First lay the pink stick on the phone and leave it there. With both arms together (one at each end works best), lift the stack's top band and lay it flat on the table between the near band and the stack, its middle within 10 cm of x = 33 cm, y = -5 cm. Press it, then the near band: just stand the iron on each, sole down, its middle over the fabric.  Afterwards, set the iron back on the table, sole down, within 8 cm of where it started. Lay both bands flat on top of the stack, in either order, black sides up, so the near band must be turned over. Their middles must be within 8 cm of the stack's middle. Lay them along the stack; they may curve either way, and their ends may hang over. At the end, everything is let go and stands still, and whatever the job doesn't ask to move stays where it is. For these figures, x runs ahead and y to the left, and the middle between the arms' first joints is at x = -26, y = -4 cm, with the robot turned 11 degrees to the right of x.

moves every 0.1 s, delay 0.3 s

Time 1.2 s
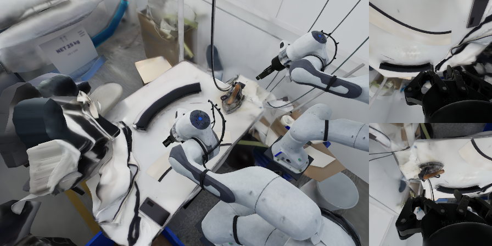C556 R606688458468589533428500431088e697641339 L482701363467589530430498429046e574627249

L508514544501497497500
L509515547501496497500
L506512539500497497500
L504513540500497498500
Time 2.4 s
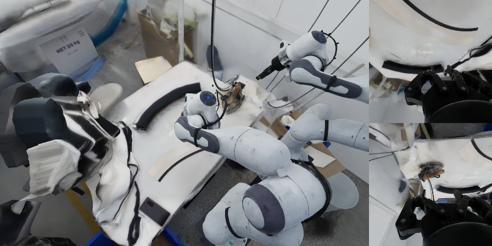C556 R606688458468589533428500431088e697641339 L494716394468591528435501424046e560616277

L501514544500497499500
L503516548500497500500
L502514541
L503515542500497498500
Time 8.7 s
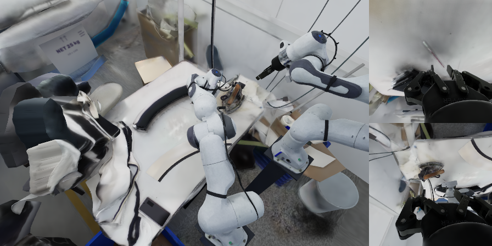C556 R606688458468589533428500431088e697641339 L516776484467593517449498414046e529680359

L503509502501500496500
L503510502501500496500
L503510503501500496500
L503509503502500496500
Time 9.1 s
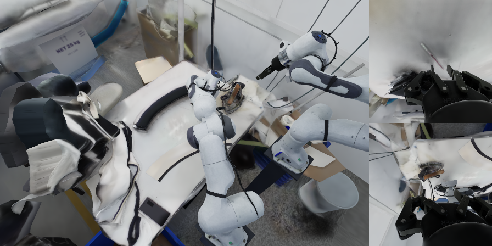C556 R606688458468589533428500431088e697641339 L516778483467593516449497414046e528681359

L504510503502500496500
L504511503502500497500
L504512502501500497500
L504515502501500497500
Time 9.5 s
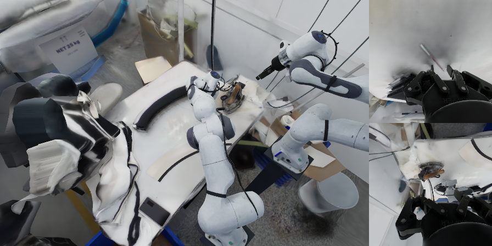C556 R606688458468589533428500431088e697641339 L516780483468593516449497414046e528683360

L504518501501500497500
L504519501501500497500
L504522500501501497500
L500500500500500500500
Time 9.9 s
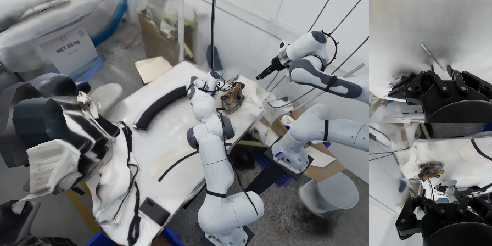C556 R606688458468589533428500431088e697641339 L516780484468593517449498414046e528683360

L500500500
hold
hold
L502503499
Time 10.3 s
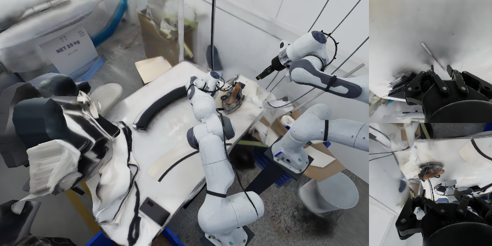C556 R606688458468589533428500431088e697641339 L516780484468593517449498414046e529683360

L502505499
L502505499
L502505499
L502505499500500498460
L502505499500500498460
L502505499500500498460
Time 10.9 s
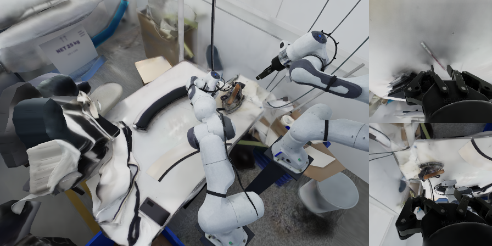C556 R606688458468589533428500431088e697641339 L515780485467593517448498414046e529683360

L502506497499499498471
L503507497499499498486
L504509495
L504510495
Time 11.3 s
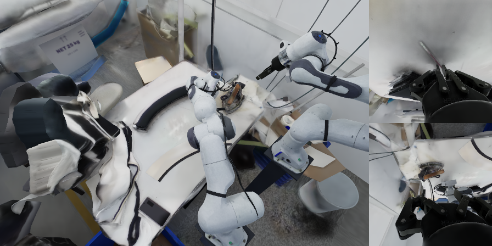C556 R606688458468589533428500431088e697641339 L515779485467593518448498414009e529683360

L504510495
L504510495
L504510495
L504510495
L504510495
L504510495
L504510495
L504510495
L504510495
L504510495
L504510495
L504510495
L504510495
L504510495
L504502495
L504494495
L506493495499497498531
L507492495499494497531
L509491495498491497530
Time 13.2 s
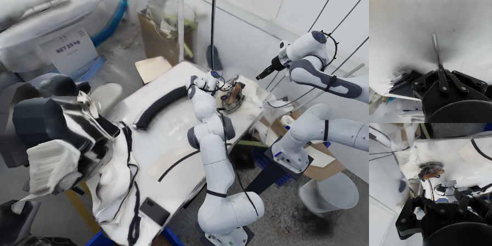C556 R606688458468589533428500431088e697641339 L515779485466592518449498414001e529683360

L509490496499489498518
L509489498500487499506
L509491500501486499500
L506494500501489499500
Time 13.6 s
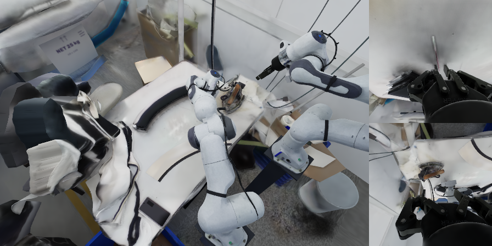C556 R606688458468589533428500431088e697641339 L516778484468593515452497413029e530684360

L504495501501492498500
L501497502501495498500
L500497501501496498500
L500496501501496499500
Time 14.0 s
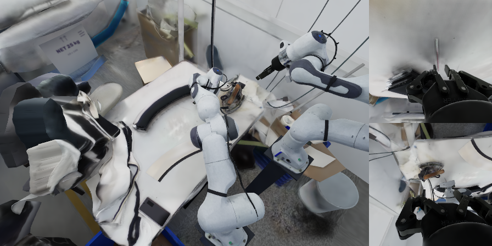C556 R606688458468589533428500431088e697641339 L518777483466593512459497409032e533684361

L501496500501496499500
L501496500501497499500
L501497500
L501498499
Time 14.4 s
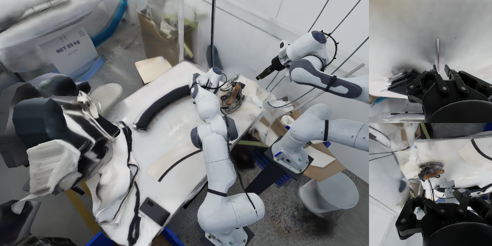C556 R606688458468589533428500431088e697641339 L518777484467594511461497408032e533686361

L501498499
L501498499
L500498499
L500498499
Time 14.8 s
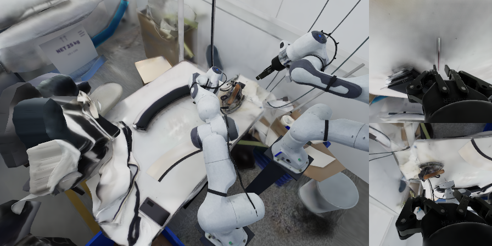C556 R606688458468589533428500431088e697641339 L518776484468594511463499407032e533686361

L499498499
L499498499
L499498499
L500498499
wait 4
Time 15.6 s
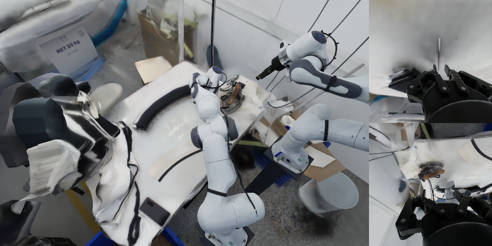C556 R606688458468589533428500431088e697641339 L518776484467594512463499407032e533685361

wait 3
L501504498
L503507499500499499500
L504509499
L504510500
L503512501
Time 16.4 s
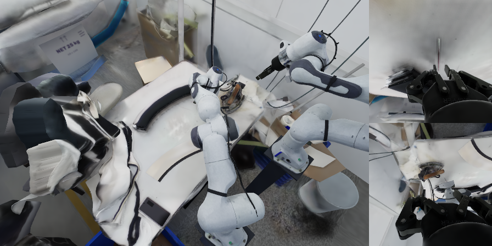C556 R606688458468589533428500431088e697641339 L518776484467594511463498407032e533685361

L503513502
L502514504
L502514505
L501512506503500498500
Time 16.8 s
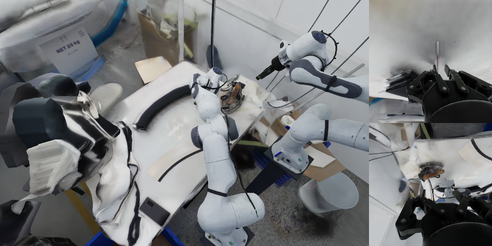C556 R606688458468589533428500431088e697641339 L519778482467594510464497407032e533685361

L501510507503500498500
L501509507503500498500
L501508507503499498500
L501508507503499498500
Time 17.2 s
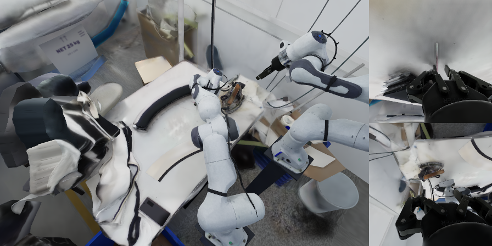C556 R606688458468589533428500431088e697641339 L519780482467594509464496407032e533686361

L501508506
L500508505501500499468
L500507503501500499468
L500507502500500499470
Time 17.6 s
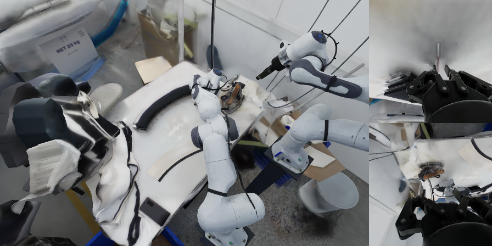C556 R606688458468589533428500431088e697641339 L520780483468594511464498407032e533686361

L500500500500500500500
L500500500500500500513
L500500500500500500513
L500500500500500500512
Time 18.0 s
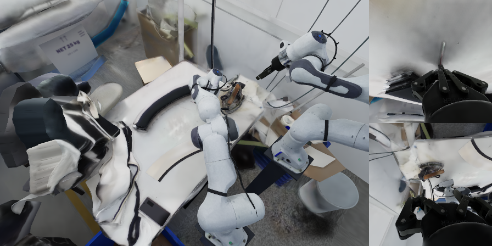C556 R606688458468589533428500431088e697641339 L520780484468594512464500407002e533686361

hold
hold
hold
L499500498499500500485
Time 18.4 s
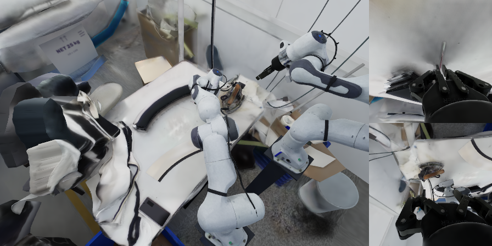C556 R606688458468589533428500431088e697641339 L520780484468594512464500407015e533686361

L499500498499500500485
L499500498499500500487
L500500499
hold
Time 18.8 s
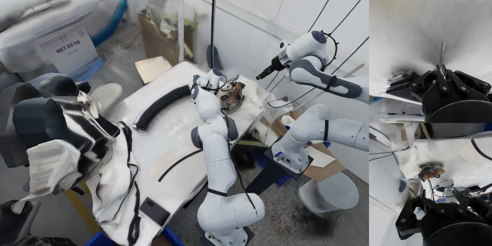C556 R606688458468589533428500431088e697641339 L520780484468594512464500407008e533686361

hold
hold
hold
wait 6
L499487495
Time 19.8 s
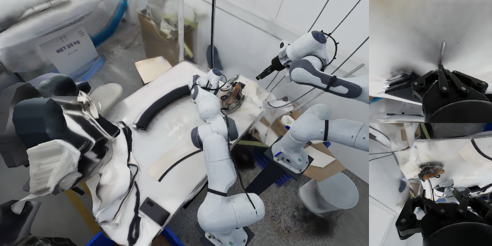C556 R606688458468589533428500431088e697641339 L519780484468594512465500406002e533686361

L497474490
L491459474500502500498
L484444459
L480446448501504500498
L479455439501504500498
L481468434500505500498
L490481444500503500498
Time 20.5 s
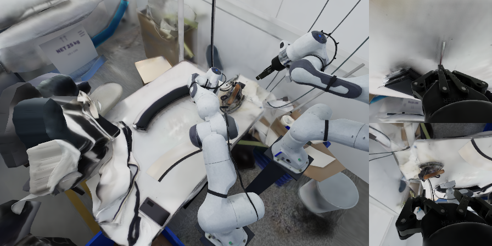C556 R606688458468589533428500431088e697641339 L517774481468594511464499407002e530678359

L493487445501504500498
L493490447502504500498
L490490445502505500498
L490488453502504501498
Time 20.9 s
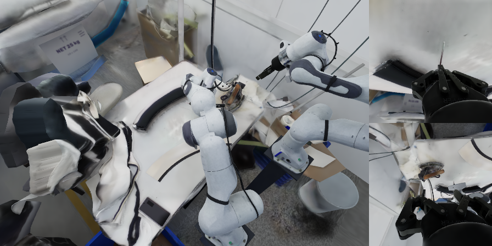C556 R606688458468589533428500431088e697641339 L509766468469594511461498408002e524659350

L487486452502504501498
L486485450503506502498
L485486446503507502498
L488487454503506503498
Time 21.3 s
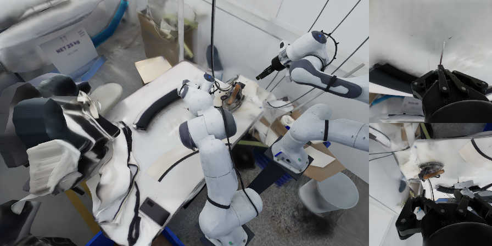C556 R606688458468589533428500431088e697641339 L506767456471595511458498409002e521650344

L486486451502507503498
L486486450502507503498
L484486446502508503498
L487487454503507503498
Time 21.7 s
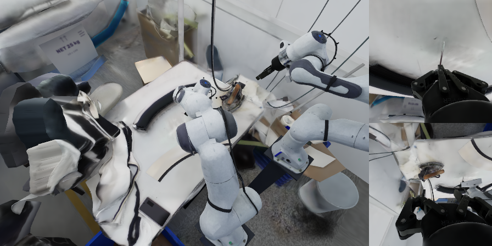C556 R606688458468589533428500431088e697641339 L501767446472595513456499410002e519643337

L486487451503507504498
L486487449503508504498
L486488445502508503498
L490487453502507503498
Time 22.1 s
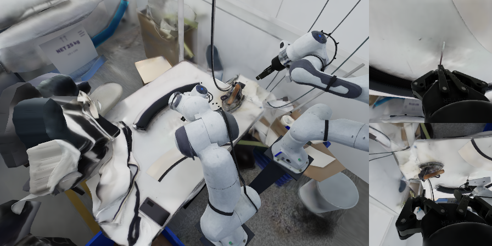C556 R606688458468589533428500431088e697641339 L496766435473595514453499412002e518637331

L489487451502507503498
L488487449502508503498
L487488445502508503498
L491488452502507502498
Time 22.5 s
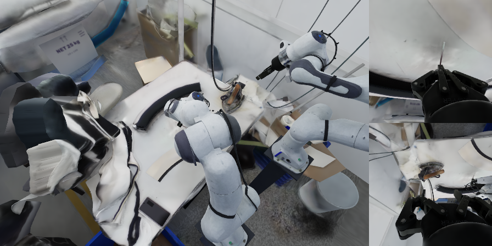C556 R606688458468589533428500431088e697641339 L491766425473595515450499413002e518632325

L491488450502507502498
L491488449502508502498
L489489445502508502498
L493489452502507503498
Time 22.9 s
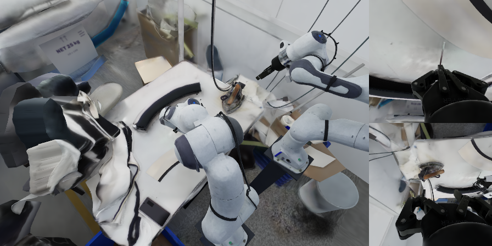C556 R606688458468589533428500431088e697641339 L486766414473595516446499416002e519629319

L493489450503507503498
L493488449502507502498
L492489445502508502498
L496489453502507502498
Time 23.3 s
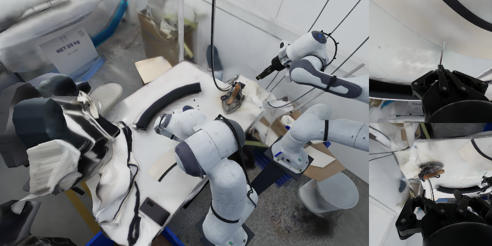C556 R606688458468589533428500431088e697641339 L481766403474595517443499418002e519626314

L496489451502506502498
L497489450502507501498
L495489445502508501498
L498489453502506501498
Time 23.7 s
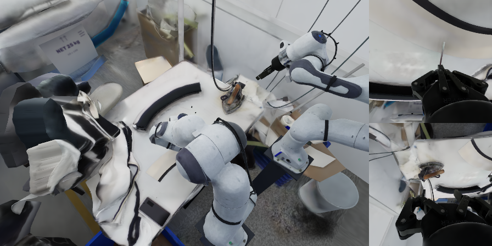C556 R606688458468589533428500431088e697641339 L475766392474595519440499420002e519623309

L498489451502506501498
L499489451502506501498
L498490447502507501498
L501490455503505501498
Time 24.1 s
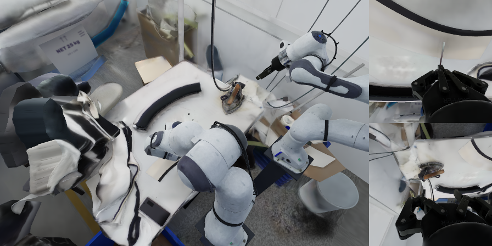C556 R606688458468589533428500431088e697641339 L470766381475595520436499423002e520622304

L501490454503505501498
L501490453503505501498
L500490450502506501498
L503489458502504500498
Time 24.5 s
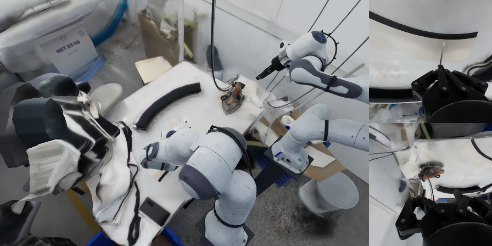C556 R606688458468589533428500431088e697641339 L465766370475595521433499426002e520620300

L503489456502504500498
L504490455502504503498
L508490465502504503498
L512490476503503503498
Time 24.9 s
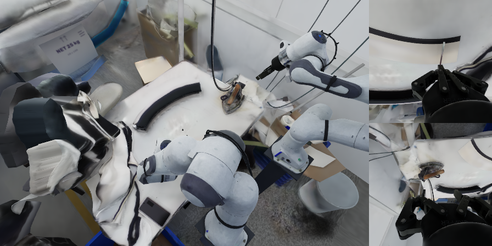C556 R606688458468589533428500431088e697641339 L459766359476595522430499428002e520619296

L514489487503502502498
L516489493503501502498
L516490493
L516490493
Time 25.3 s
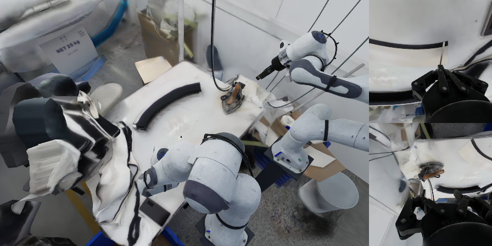C556 R606688458468589533428500431088e697641339 L457766351475594522428498430002e520619293

L515491492
L512492492
L508495494
L504497496
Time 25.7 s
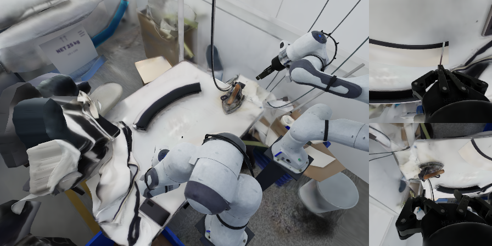C556 R606688458468589533428500431088e697641339 L458765351475594524428499431002e522618292

hold
L499502501
L498503502
L498503503
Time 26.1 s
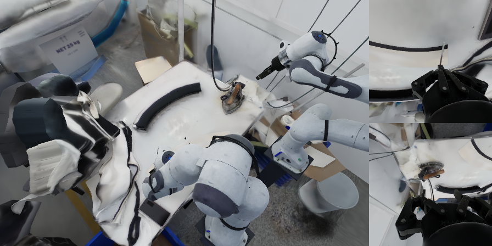C556 R606688458468589533428500431088e697641339 L461763348474593525428498431002e526617291

L499503503
L499503503
L500503503
L501503504
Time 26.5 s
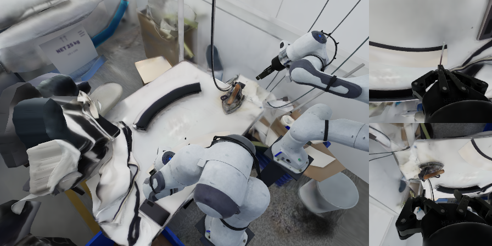C556 R606688458468589533428500431088e697641339 L461762348473593525428498431002e526617290

L501503504
L501504503
L500503502
L499503501
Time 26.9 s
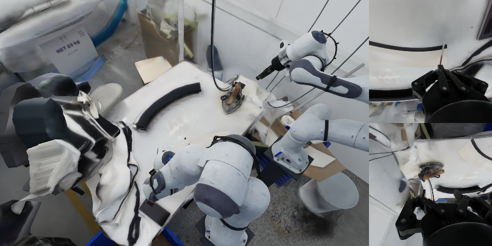C556 R606688458468589533428500431088e697641339 L461762348473593525428498431002e526617291

L498501500
L497500500
L497499500
L498499501
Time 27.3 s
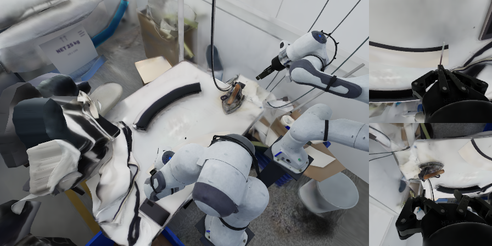C556 R606688458468589533428500431088e697641339 L461763349474593525428498431002e526617291

hold
hold
hold
hold
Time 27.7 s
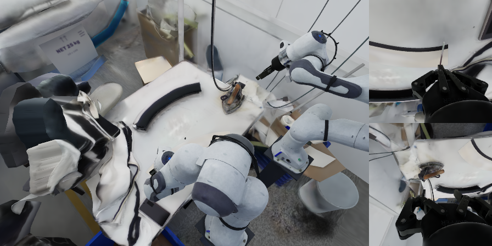C556 R606688458468589533428500431088e697641339 L461763349474593525428498431002e526617291

hold
L496500487499496499498
L493500474499492498498
L490501461499488498498
L491501452498485497498
L494500451498484496498
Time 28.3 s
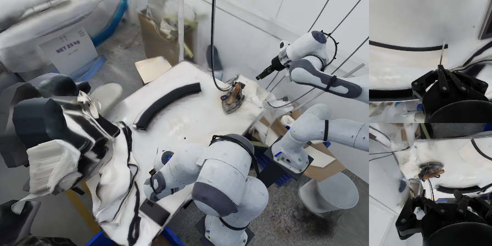C556 R606688458468589533428500431088e697641339 L460763348474593525429498430002e525617291

L497498451498484496498
L498495452499484497498
L500493454499485497498
L501492453500486497498
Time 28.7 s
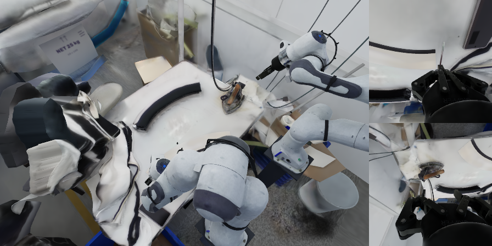C556 R606688458468589533428500431088e697641339 L454765335472594520439499421002e524617289

L502492452500486497498
L504493454500487498498
L509498456500490498498
L511502459501493498498
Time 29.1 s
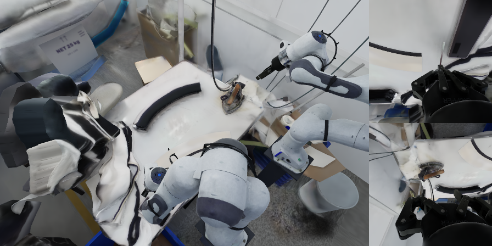C556 R606688458468589533428500431088e697641339 L450766321472595514453499412002e525617286

L513504462501495499498
L512504471
L514507483
L514510493
